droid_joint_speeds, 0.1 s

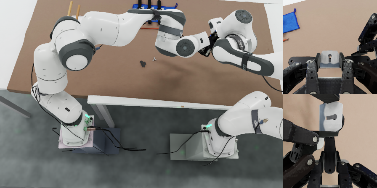R joints 39 -39 -22 -159 -11 135 -40, 366 -278 150, 16 17 -97, 92 -38 9, 24. L joints -37 20 -36 -105 65 139 -83, 389 -211 182, 61 -27 -74, -41 -91 0, 44. Camera -299 25 1114, 37 2 -93, 7 -100 1

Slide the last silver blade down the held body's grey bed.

[0.00, 0.00, 0.00, 0.00, 0.00, 0.00, 0.00, 1.00, 0.00, 0.00, 0.00, 0.00, 0.01, 0.02, 0.01, 0.96]
